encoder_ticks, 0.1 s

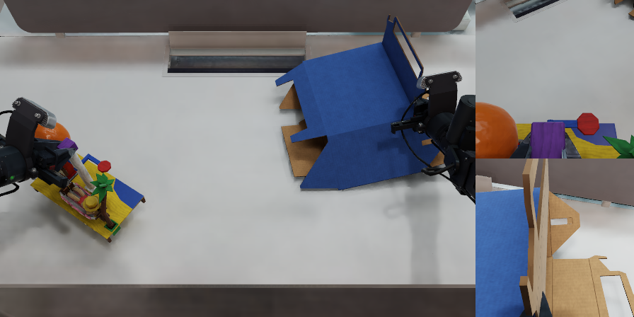R joints -10 118 80 15 -16 -12, 595 -358 145, 91 12 -39, 16 -98 9, 2. L joints 18 90 74 -32 41 35, 428 323 216, 67 -46 -58, -55 -83 2, 22. Camera -3 10 867, 53 1 -85, 1 -100 -1
1939,3386,2963,2220,1870,1907,2,2251,3069,2894,1689,2514,2450,22

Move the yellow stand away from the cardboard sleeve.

1945,3380,2916,2250,1818,1950,0,2307,3070,2913,1681,2548,2486,0
